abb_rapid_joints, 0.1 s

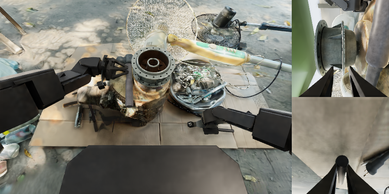R joints -32 34 80 -59 -15 35 54, 424 -326 45, -3 -36 -93, 100 -6 0, 16. L joints 49 -27 -82 41 -20 34 74, 609 115 320, -5 -100 -5, 1 5 -100, 27. Torso joints 328. Base. Camera 219 23 760, 50 0 -87, 0 -100 0
T_ROB_R: MoveAbsJ [-31.8,34.3,80.2,-59.2,-14.8,35.0,54.1], vmax, fine, tool0;
T_ROB_R: g_MoveTo 16.0;
T_ROB_L: MoveAbsJ [49.4,-27.0,-82.3,41.0,-19.9,34.0,74.5], vmax, fine, tool0;
T_ROB_L: g_MoveTo 27.5;
Set_torso [327.9];
Set_base [0.0,0.0,0.0];

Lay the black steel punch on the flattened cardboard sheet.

T_ROB_R: MoveAbsJ [-31.8,33.5,80.6,-57.6,-14.1,35.0,52.9], vmax, fine, tool0;
T_ROB_R: g_MoveTo 0.0;
T_ROB_L: g_MoveTo 28.4;
